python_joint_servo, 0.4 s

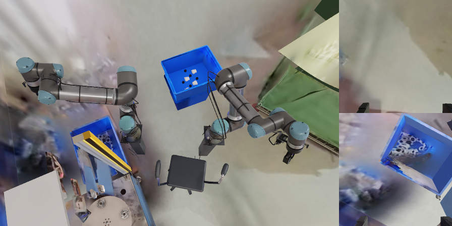R joints -171 -79 -78 -99 95 -45, -41 -795 1109, 12 -22 -97, 58 81 -11, 88. L joints 114 -116 100 -93 -76 -21, 254 673 1055, 19 35 -92, -75 66 10, 88. Camera 512 -14 2193, -41 -1 -91, -3 100 0
right.servo_j([-2.979, -1.379, -1.368, -1.721, 1.651, -0.789])
right.gripper.move(0.088)
left.servo_j([1.993, -2.028, 1.742, -1.619, -1.321, -0.366])
left.gripper.move(0.088)

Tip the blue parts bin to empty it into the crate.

right.servo_j([-3.276, -1.365, -1.430, -1.714, 1.493, -0.772])
left.servo_j([2.376, -1.919, 1.628, -1.511, -1.260, -0.421])
